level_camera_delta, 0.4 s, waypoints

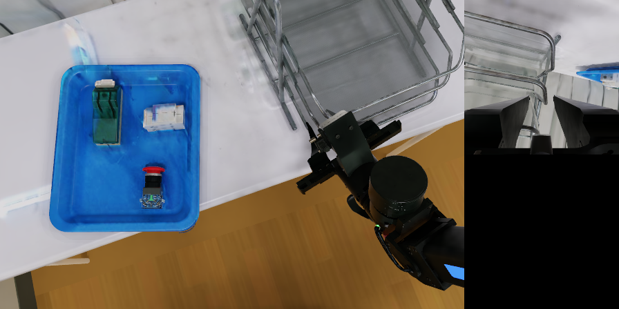R 139 635 201, -42 39 82, -84 19 -51, 35. L -197 500 -98, -32 15 94, -95 3 -32, 86. Camera 749, 0 97 23, 100 0 0

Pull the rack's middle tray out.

R497505505500499499499 L500500500
